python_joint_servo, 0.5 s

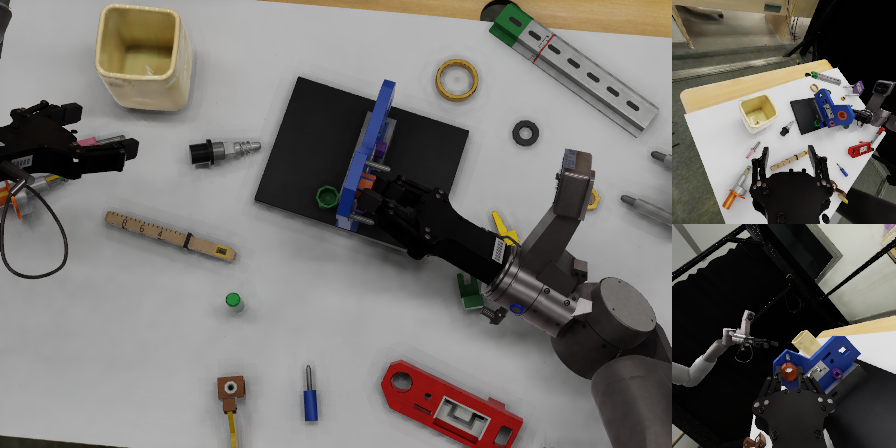R joints 5 21 -32 -58 59 -4 65, 382 -20 127, 39 90 18, 69 -15 -70, 28. L joints 12 49 -1 -111 -51 54 -22, 402 239 171, 46 -55 -70, -46 -82 35, 70. Camera 149 -7 1087, 20 2 -98, 10 -99 0
right.servo_j([0.090, 0.368, -0.555, -1.017, 1.029, -0.075, 1.128])
right.gripper.move(0.028)
left.servo_j([0.205, 0.864, -0.010, -1.945, -0.893, 0.940, -0.376])
left.gripper.move(0.070)

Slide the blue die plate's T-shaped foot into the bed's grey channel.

right.servo_j([0.089, 0.371, -0.555, -1.021, 1.031, -0.073, 1.124])
right.gripper.move(0.043)
left.servo_j([0.181, 0.973, 0.101, -1.941, -0.748, 0.787, -0.470])
left.gripper.move(0.064)
